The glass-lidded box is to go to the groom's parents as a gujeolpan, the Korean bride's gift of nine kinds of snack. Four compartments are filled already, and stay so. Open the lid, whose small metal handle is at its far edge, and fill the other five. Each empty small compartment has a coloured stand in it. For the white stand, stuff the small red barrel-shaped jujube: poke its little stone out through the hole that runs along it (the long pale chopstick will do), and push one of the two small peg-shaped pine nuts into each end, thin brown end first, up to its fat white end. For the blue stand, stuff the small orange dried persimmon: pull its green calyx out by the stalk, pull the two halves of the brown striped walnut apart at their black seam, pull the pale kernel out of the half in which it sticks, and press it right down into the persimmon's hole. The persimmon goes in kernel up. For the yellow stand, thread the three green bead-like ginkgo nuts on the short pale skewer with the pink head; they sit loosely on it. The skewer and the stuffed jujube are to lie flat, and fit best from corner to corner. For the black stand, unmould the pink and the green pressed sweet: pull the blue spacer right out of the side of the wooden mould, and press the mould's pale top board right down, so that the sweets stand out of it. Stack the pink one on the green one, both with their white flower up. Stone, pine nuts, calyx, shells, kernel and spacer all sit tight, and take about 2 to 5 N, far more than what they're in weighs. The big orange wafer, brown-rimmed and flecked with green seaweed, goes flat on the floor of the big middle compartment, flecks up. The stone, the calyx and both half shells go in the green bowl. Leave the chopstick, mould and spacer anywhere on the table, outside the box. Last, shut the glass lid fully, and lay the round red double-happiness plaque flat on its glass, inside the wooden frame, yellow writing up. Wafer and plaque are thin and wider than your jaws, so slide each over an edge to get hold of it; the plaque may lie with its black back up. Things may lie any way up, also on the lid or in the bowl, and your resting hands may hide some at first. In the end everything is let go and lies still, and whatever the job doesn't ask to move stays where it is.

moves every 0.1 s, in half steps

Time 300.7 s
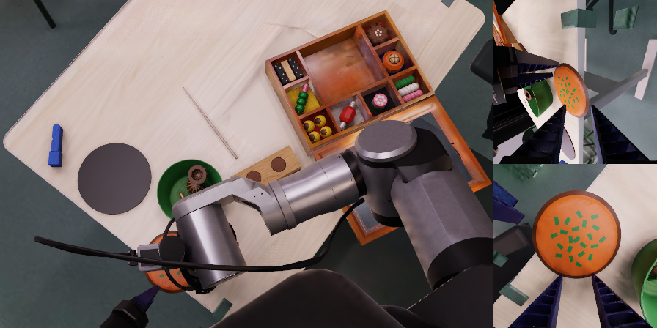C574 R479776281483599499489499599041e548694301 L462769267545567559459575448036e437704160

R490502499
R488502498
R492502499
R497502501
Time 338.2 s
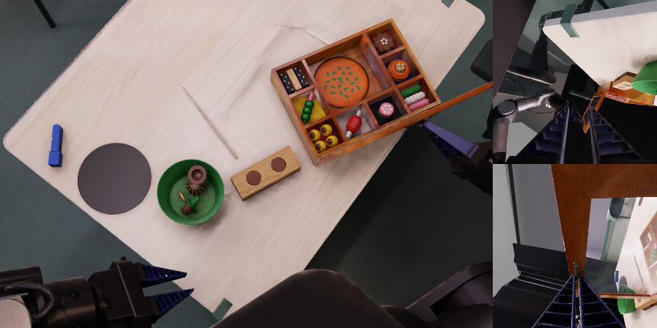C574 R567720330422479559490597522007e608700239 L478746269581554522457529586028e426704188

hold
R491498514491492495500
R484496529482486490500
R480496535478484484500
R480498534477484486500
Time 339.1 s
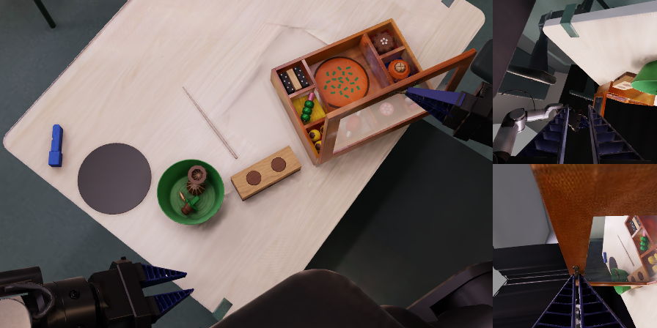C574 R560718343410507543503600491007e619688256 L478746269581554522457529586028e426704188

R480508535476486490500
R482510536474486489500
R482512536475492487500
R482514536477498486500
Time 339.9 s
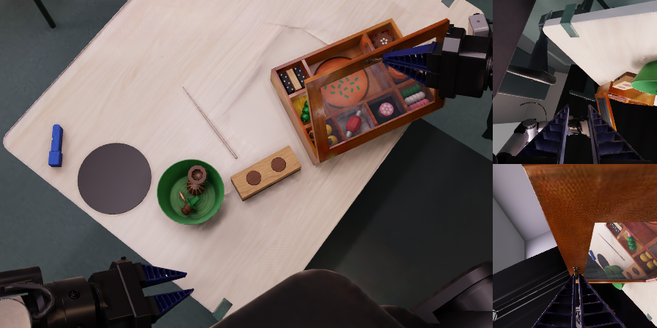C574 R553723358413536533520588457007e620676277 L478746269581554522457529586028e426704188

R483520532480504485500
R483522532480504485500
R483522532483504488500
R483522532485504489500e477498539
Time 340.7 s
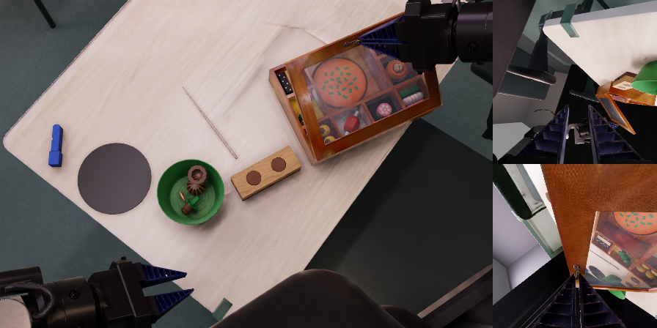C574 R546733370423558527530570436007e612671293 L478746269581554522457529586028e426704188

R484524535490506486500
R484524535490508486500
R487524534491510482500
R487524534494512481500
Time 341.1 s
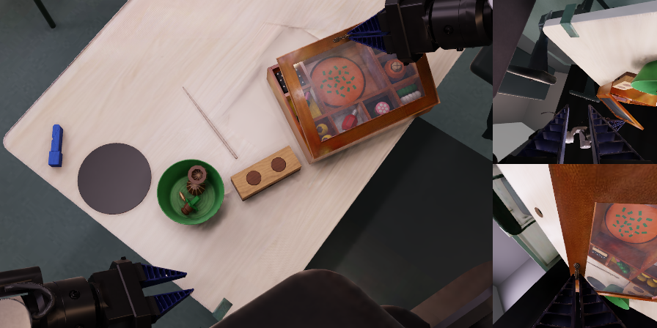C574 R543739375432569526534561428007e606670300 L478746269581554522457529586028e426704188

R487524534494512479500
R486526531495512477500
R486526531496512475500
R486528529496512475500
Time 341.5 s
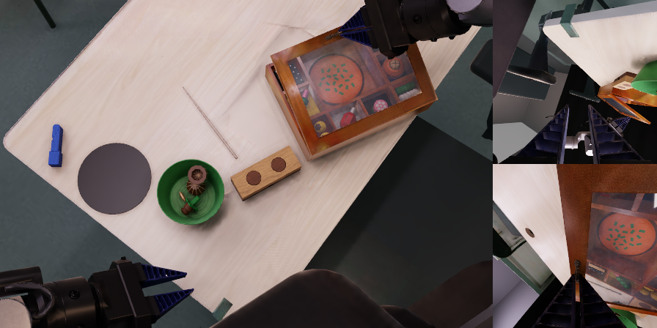C574 R541746380447581527537550422007e600668305 L478746269581554522457529586028e426704188

R487528527496510475500
R487530527496510475500
R488530523496510475500
R491528522497510476500
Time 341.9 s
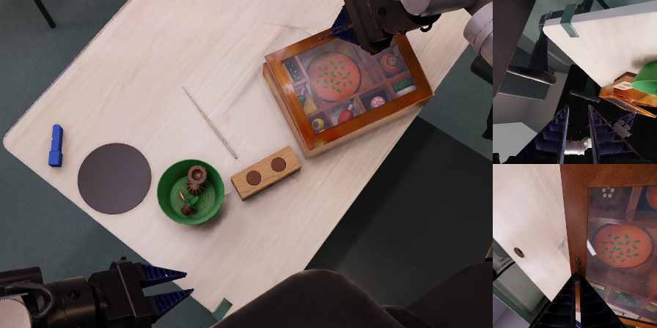C574 R539753384465590526539539417008e590668310 L478746269581554522457529586028e426704188

R494514517499504485500
R495512515500504487500
R497516516499506485500
R498518514499504485500
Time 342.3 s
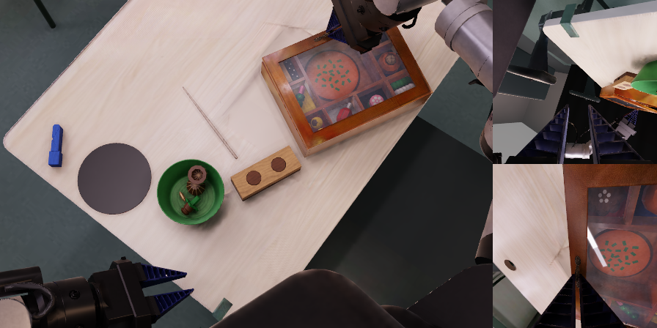C574 R538758385476594524541533415008e582669313 L478746269581554522457529586028e426704188

R498506512501504492500
R499504510500504494500
R501508509501504492500
R501508509501504492500
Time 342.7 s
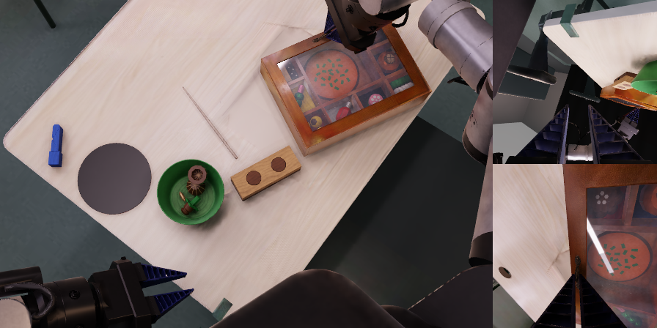C574 R537760386482595524541529414008e577670315 L478746269581554522457529586028e426704188

R499504508
R499504508499502496500
R501506509498502493500
R502508507501502492500
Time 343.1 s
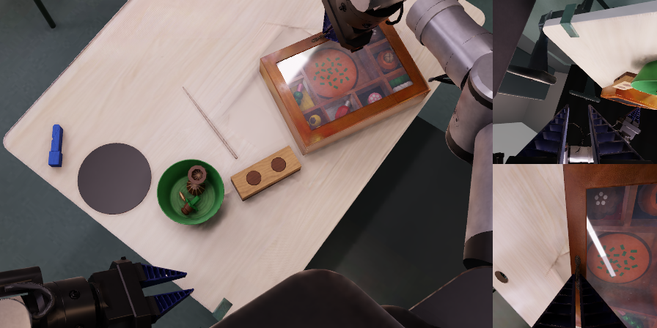C574 R537761387486596523541527413008e573670315 L478746269581554522457529586028e426704188

R503506503
R504506501
R504506501
R504506501
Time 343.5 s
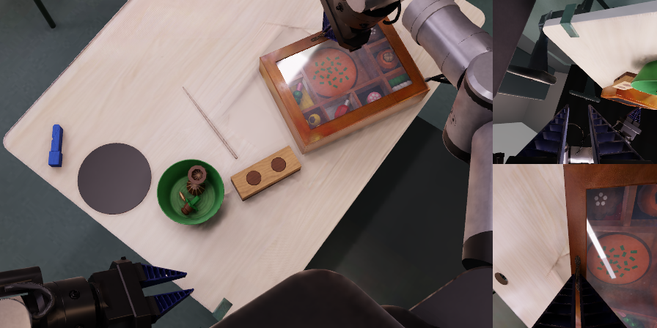C574 R537761387487596523542527413008e572670315 L478746269581554522457529586028e426704188

R504506499
R504506499
R504506499
R504504499
R504506499
R504506499
R504504499
R504504499
R504504499
R504504499498500499514 L499504515509512511500
R504504499498500499513 L501510530518524523500
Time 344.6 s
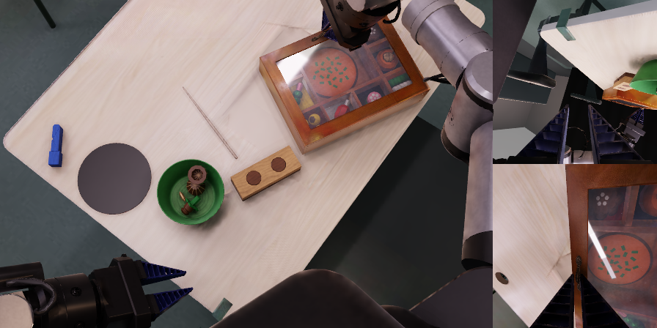C574 R536761388486596524542527413014e572670316 L478747271579558520461523589028e425703191

R505490497499502497510 L504510546529534535518
R509476492 L503512549533540540518
R507462498 L504510552533544540511
R505460497 L504512552533546540500
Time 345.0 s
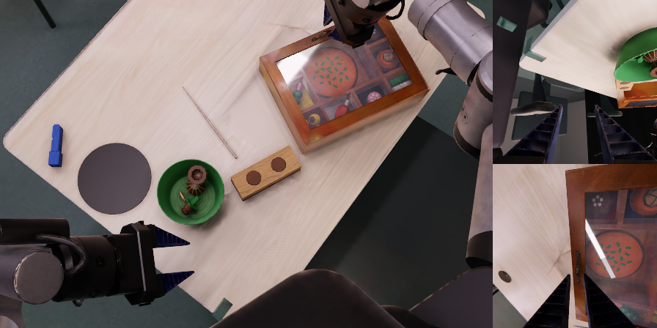C574 R537756386488597523541526413020e575667316 L478750281565575515486493599046e424699206

R503476499 L502512551533546540500
R501490503 L503512549531546540500
R501498503 L503512547531546540500
R501498503 L503512547531546540500
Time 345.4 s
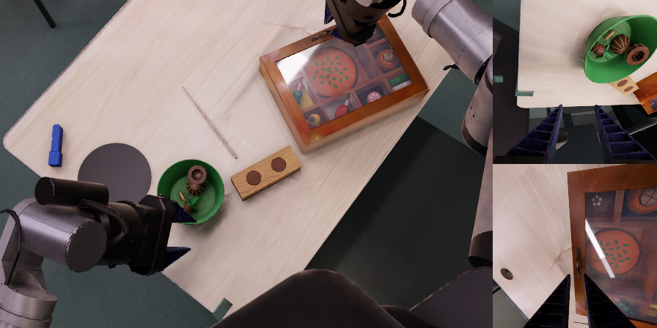C574 R537754386488597523542526413020e576666316 L477753291545588515524471593046e426695219

R501496503 L505510550531546540500
R501496503 L505510548531546540500
R501498503 L505510548531548540500e525492540
L506510544529548539500e527494534
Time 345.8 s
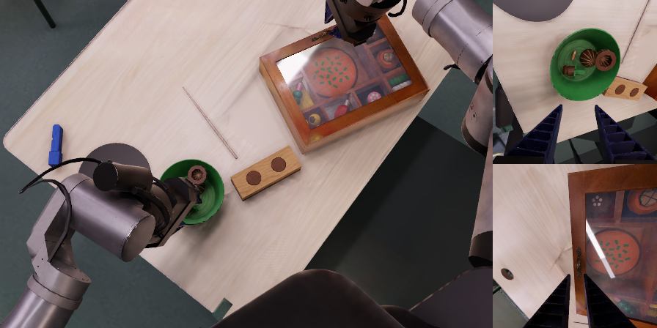C574 R537754386488597523542526413020e576666316 L477755301525594524562465570046e429692227

L509510543527546540500
L506510544529546541500
L508508545529548541500
L507510542528548543500
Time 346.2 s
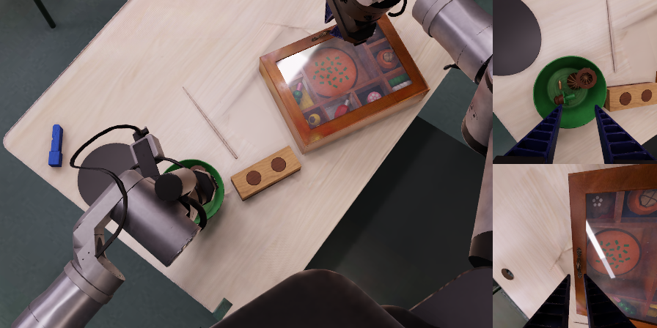C574 R538754386488597523541526413020e576666316 L477757311506592539590478538046e433690233

L509508537524542537500
L508508528518534529500
L505504516510518516500
L503502503503504505500
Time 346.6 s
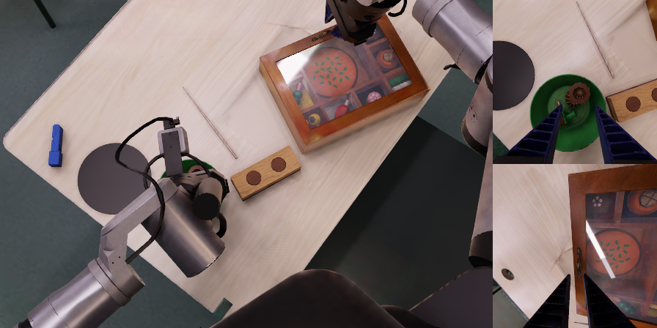C574 R538754386488597523541526413020e576666316 L478758315499588548598491519046e435689235

hold
hold
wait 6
L501510509
L502520513
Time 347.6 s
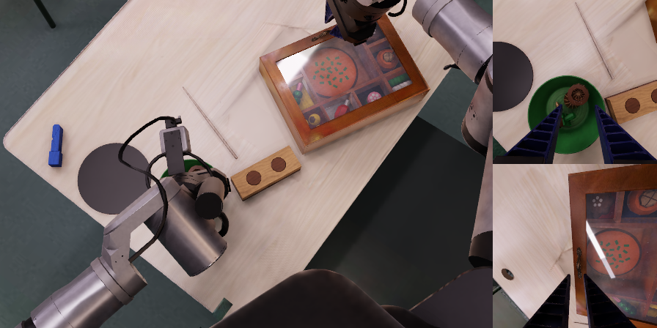C574 R538754386488597523541526413020e576666316 L478759316499588548598491519046e436689236

L498520512
L497518508
L497516508
L498516506500502500500
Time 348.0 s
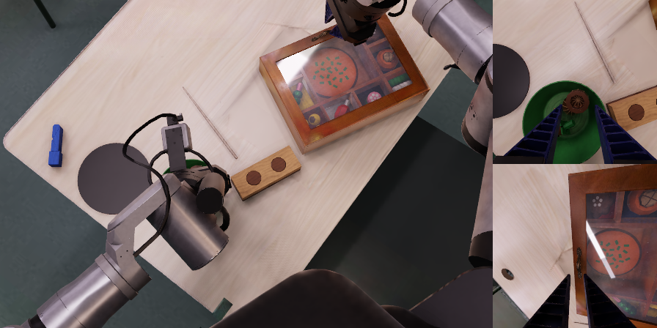C574 R538754386488597523541526413020e576666316 L478762318499588548598491518046e438689237

L499512502
L499512502
L499512504
L497514503
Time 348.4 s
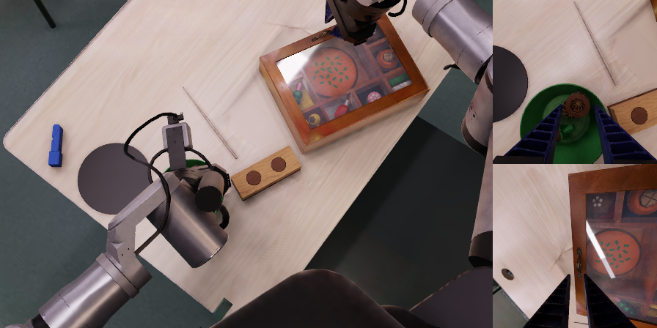C574 R538754386488597523541526413020e576666316 L478764319499587548598491518046e439690237

L499512502
L500508500498500499460
L500504500498500499460e497494503
L500502500501500498466
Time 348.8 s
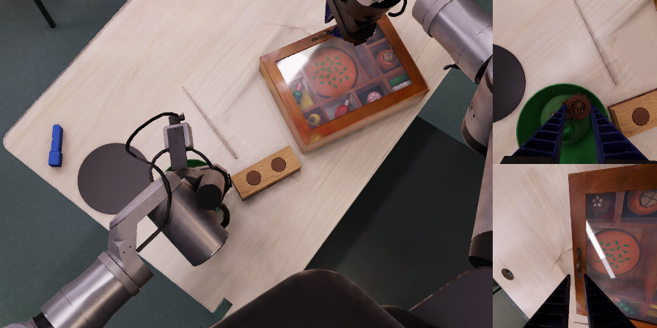C574 R538754386488597523541526413020e576666316 L479765319500588548598491518035e439690237

L496500501502500501466
L494502500500498500466
hold
hold
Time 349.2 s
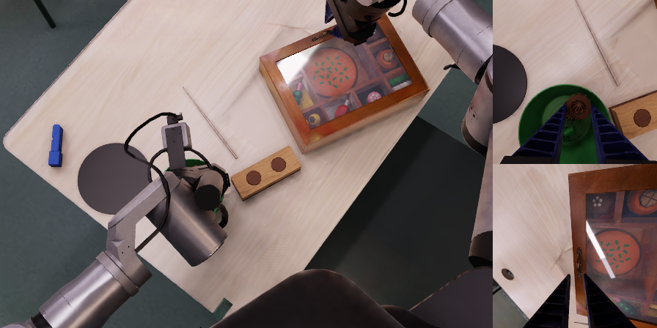C574 R538754386488597523541526413020e576666316 L478765320499588548598491518035e439689237

hold
hold
L503492491497494495490
L506484483494488492490
L509490467487478483490
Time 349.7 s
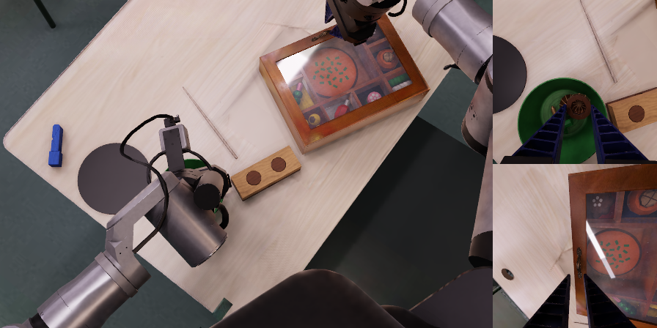C574 R538754386488597523541526413020e576666316 L479764318500589546597488523035e438689237

L514502452482468477490
L509512459485474482490
L509516473490484486490
L504520482493486489490
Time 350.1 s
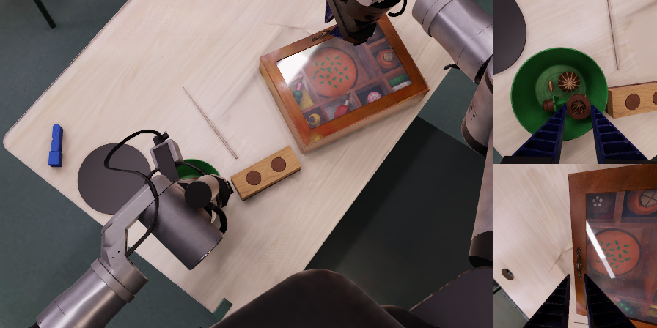C574 R538754386488597523541526413020e576666316 L482766310505593537588479542035e438692234

L502524482492486491490
L503514491495494496514
L503504499498498499507
L499500502500500500505
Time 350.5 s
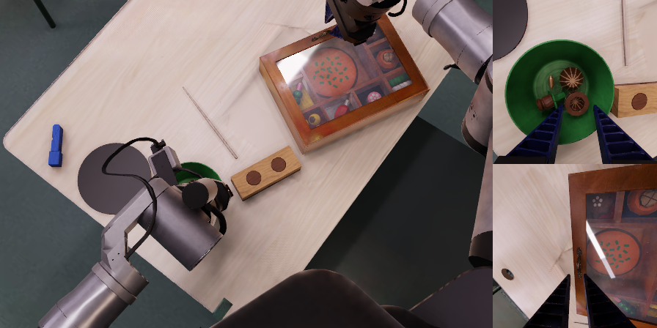C574 R538754386488597523541526413020e576666316 L482769308506594534586477546042e438693233

hold
hold
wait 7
L499474496
L501448492
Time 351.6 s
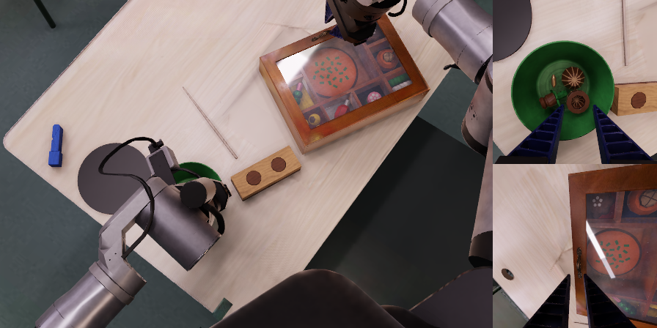C574 R538754386488597523541526413020e576666316 L481767307506594534586478547041e438693233

L495432503503486492500
L489434509502472486500
L476450522502454480540
L475466532502444473540
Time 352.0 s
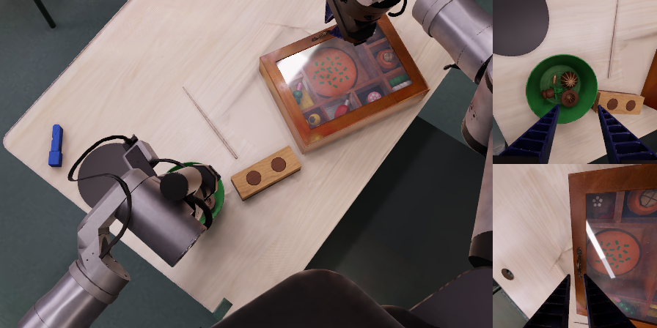C574 R538754386488597523541526413020e576666316 L479754310508593537572469562053e434691233

L467480531501440471529
L465486530501440471510
L465492530499440470500
L467494531499440470500
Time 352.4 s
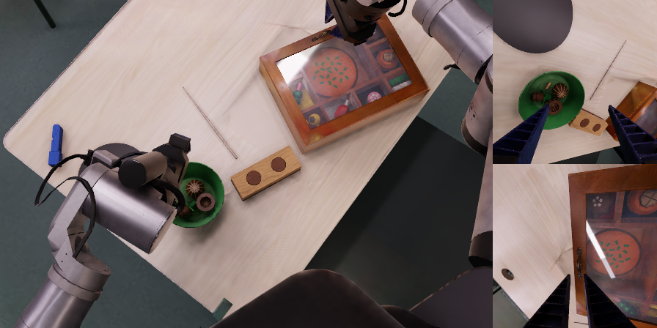C574 R538754386488597523541526413020e576666316 L471750317510590542526457586082e434694230

L467498531500440468500
L465502529500440468500
L464510526500440468500
L466512527500442468500
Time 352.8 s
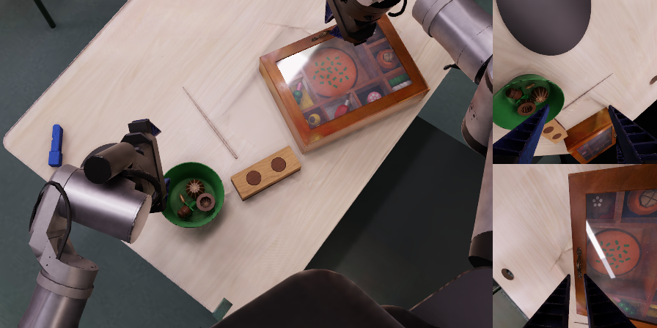C574 R538754386488597523541526413020e576666316 L463750324510588547477456587082e436697228

L462518525498442468500
L460520525498442468500
L459528522501442466500
L460532520501442466500
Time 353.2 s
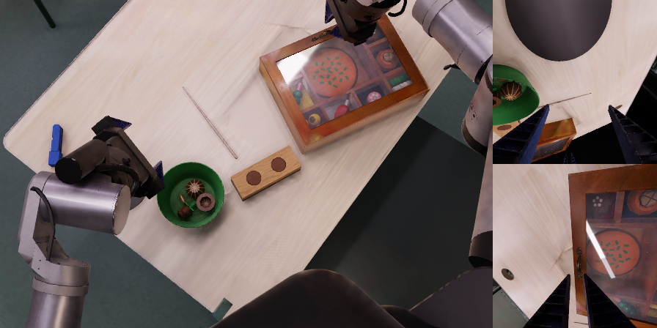C574 R538754386488597523541526413020e576666316 L454754330509585552434466567082e440700227

L458538518499442466500
L460538518499442466500
L457546515499442464500e508504501
L457552515501442465500e505500504
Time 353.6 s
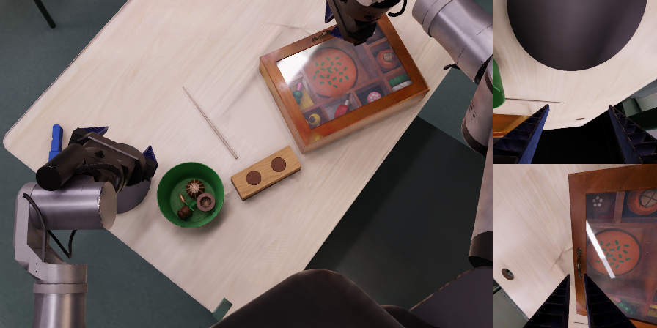C574 R538754386488597523541526413020e576666316 L445762334508582556406487532082e443702227

L458550512499452472500
L471542511499460477500
L487522506500478487500
L498510499499494496500
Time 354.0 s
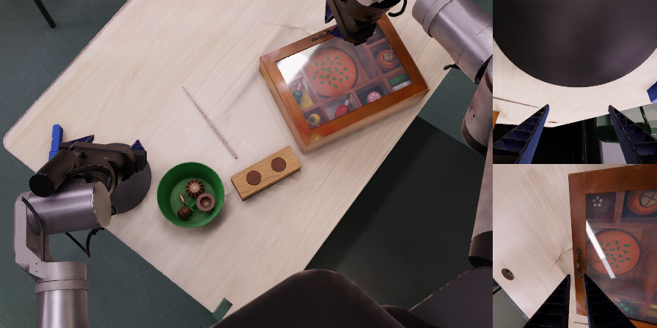C574 R538754386488597523541526413020e576666316 L439768336505581558400500510082e445702228

L504502499
L504502499
L504502499
L504502499
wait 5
L501512498
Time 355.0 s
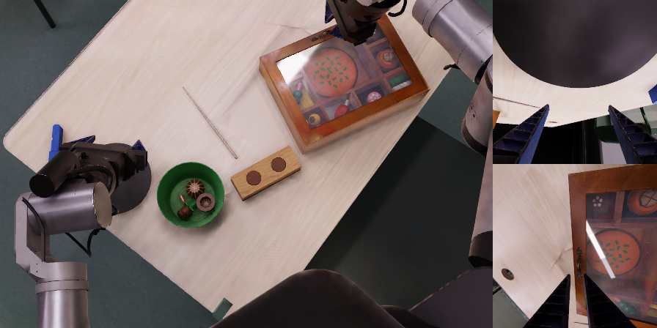C574 R538754386488597523541526413020e576666316 L440769336506581558400500510082e445702228

L503522497
L502526494498502499500
L502520494e487492502
L500514500e483490501
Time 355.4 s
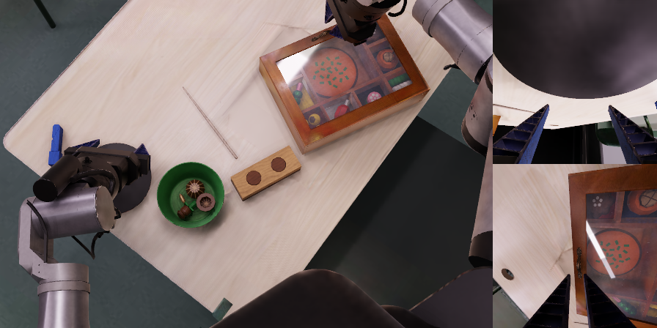C574 R538754386488597523541526413020e576666316 L441772335507581558401502510082e445702228

L496512501
L496512501
L496508499
L500508500
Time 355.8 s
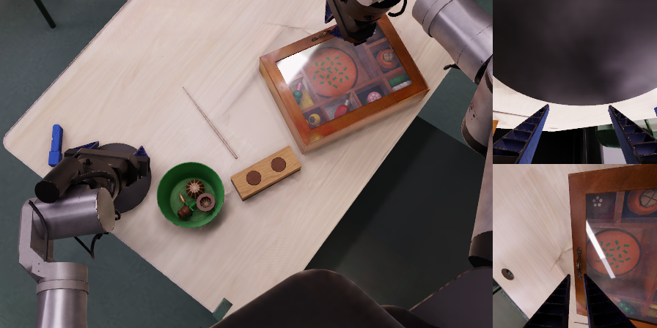C574 R538754386488597523541526413020e576666316 L440775335506582557401501510082e444701229

L501508503
L502506501e489492503
L501506498e487492500
L496506494
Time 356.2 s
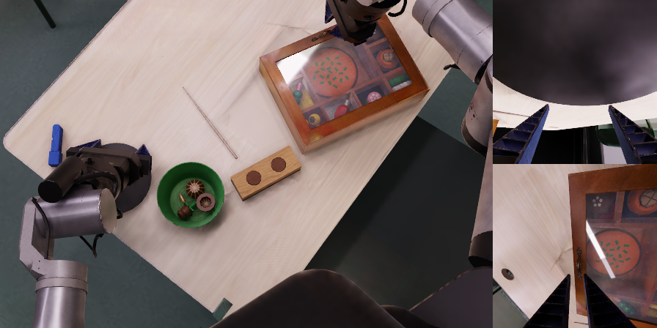C574 R538754386488597523541526413020e576666316 L441775336507581558401501510082e443700229

L496506494
L496506494
L496506494
L496506494
L496506494
L496506494
L496506494
L496506494
L496506494
L496506494
L496504488
L496502482
L496502473
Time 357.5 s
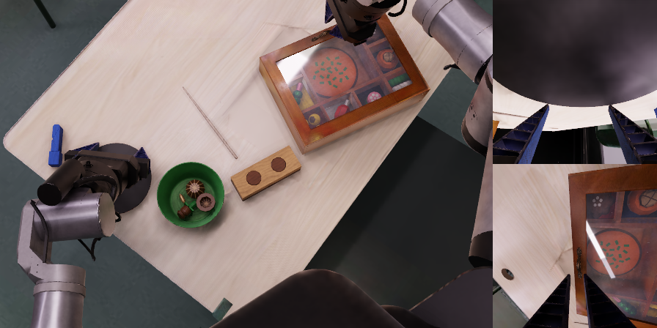C574 R538754386488597523541526413020e576666316 L440775334506581558401500510082e442701227

L497502470
L496502461
L496502454e472514451
L497502470e477506467
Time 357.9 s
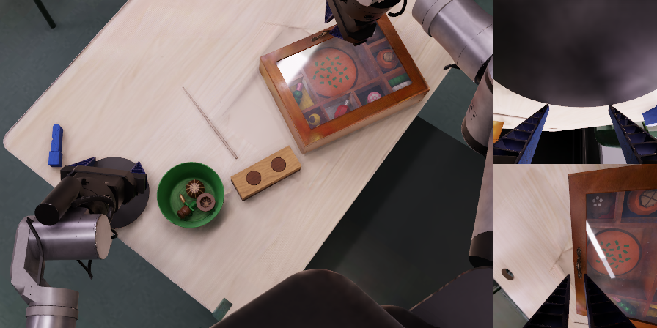C574 R538754386488597523541526413020e576666316 L439775327506581558401500510082e438704219

L500502475
L501502473
L497502470
L500502481
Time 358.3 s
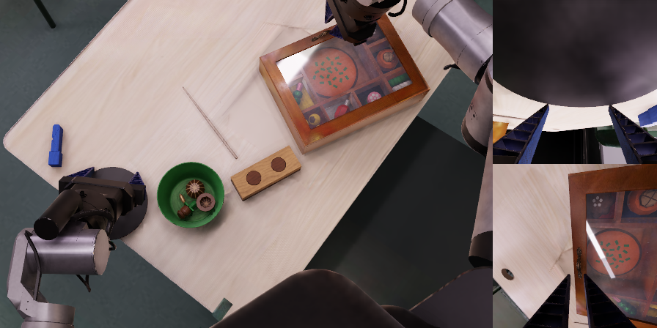C574 R538754386488597523541526413020e576666316 L439775322506581558401500511082e436705214

L499502485
L499502483
L497502482
L497502484
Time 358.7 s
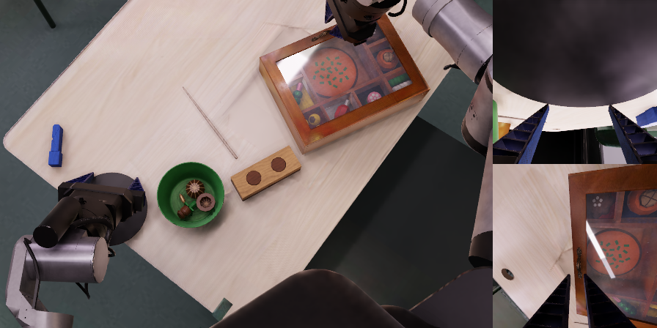C574 R538754386488597523541526413020e576666316 L439775319507581558401500511082e435706211

L497502484
L497502484
L498502487
L498502493
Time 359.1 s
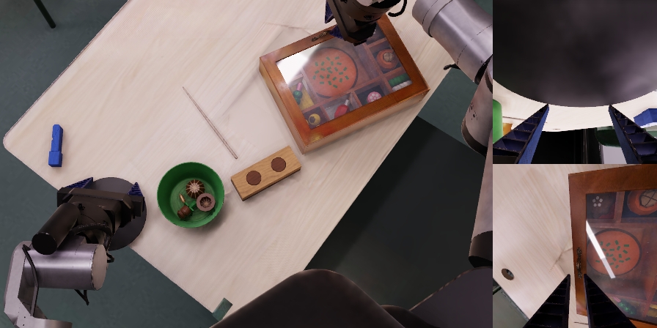C574 R538754386488597523541526413020e576666316 L439775317507581558401500511082e435707209

L499502496
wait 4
L498500506
L500498513
L501482517
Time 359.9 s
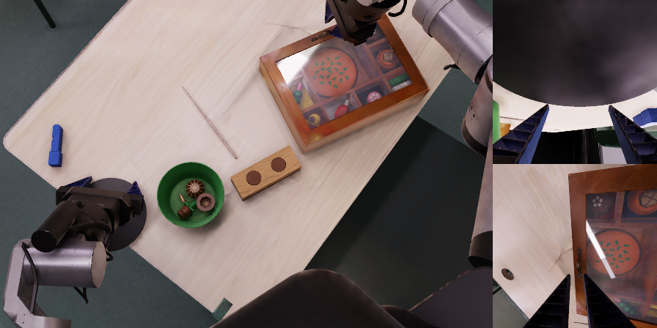C574 R538754386488597523541526413020e576666316 L438775318506582557401500510082e434706210

L505468516
L496446492501494485500
L482434467497488470500
L469452439494480454460
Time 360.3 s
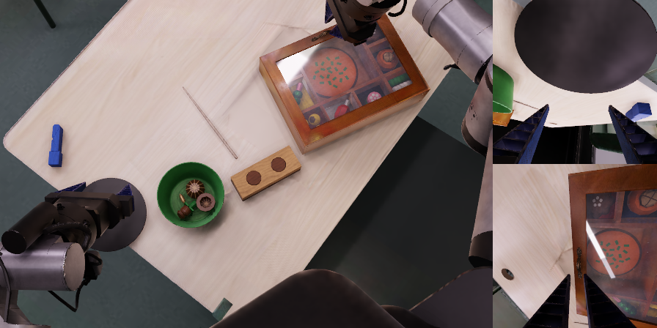C574 R538754386488597523541526413020e576666316 L437767313516582555402517504076e431705206

L473466430495474444460
L474482426497470440467e499512432
L478484434499468441486e512516439
L481492441503464440495
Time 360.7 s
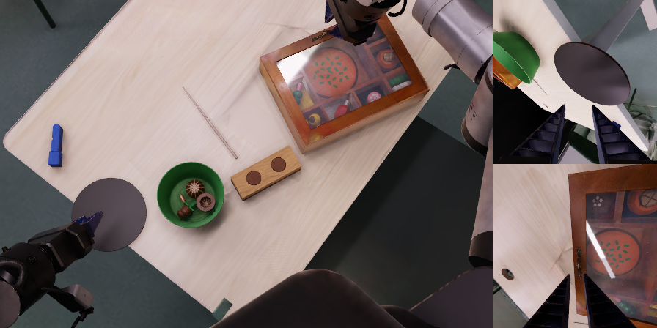C574 R538754386488597523541526413020e576666316 L433763298539571558420557484038e430706193

L480498447504462442500
L482512452507458446500
L485516457509456446500
L486528460511452449500
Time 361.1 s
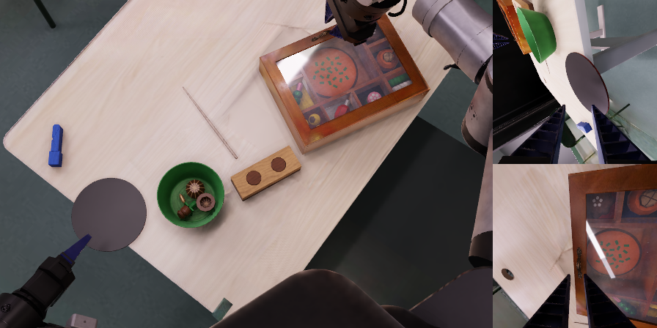C574 R538754386488597523541526413020e576666316 L432764289545553572451582470037e436710183

L480536464514450452500
L489542469513454462500
L489544475510458470500
L495524490508478484500
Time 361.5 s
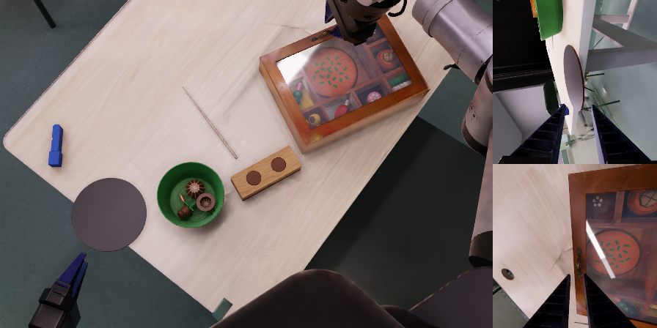C574 R538754386488597523541526413020e576666316 L430773282532534589488594468037e450716178

L495510496501492496500
L494494506
L496494507
L496498505
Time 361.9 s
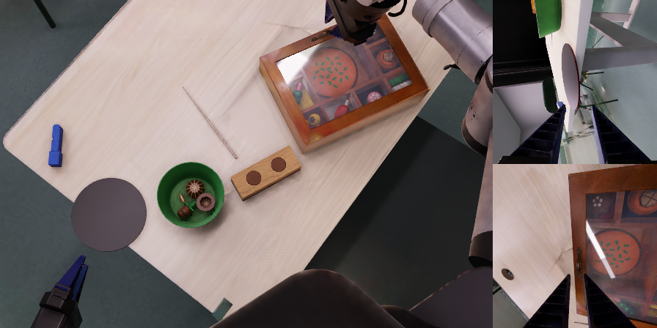C574 R538754386488597523541526413020e576666316 L429773281530533589490594468037e452716178

L496498505
L498496506
L499496504
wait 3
L503506516
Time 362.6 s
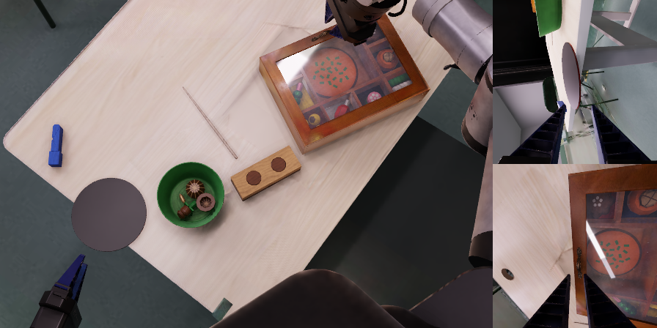C574 R538754386488597523541526413020e576666316 L429773282530533589489594468037e452716178

L508512532501500498500
L511512535
L509512530
L508512528
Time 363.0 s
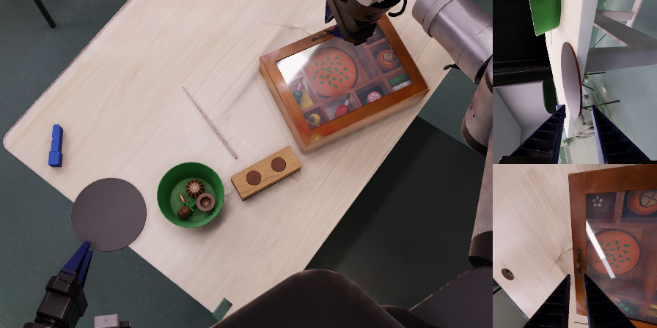C574 R538754386488597523541526413020e576666316 L430775288530533590490595469037e451717184

L510512527
L508508515500500500463
L503504505500500500463e491498497
L498502499500498500477e490496492
